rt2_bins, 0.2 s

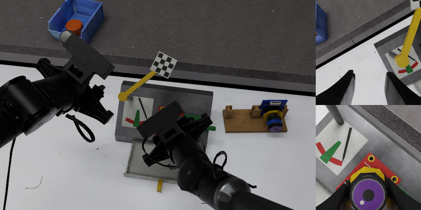R 424 1 110, 78 34 -52, 57 -73 38, 34. L 409 154 238, 75 -10 -65, -40 -86 -33, 33. Camera 18 -46 758, 57 10 -81, 18 -98 0

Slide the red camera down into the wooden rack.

0 126 116 138 133 127 117 255 128 128 128 128 128 128 167
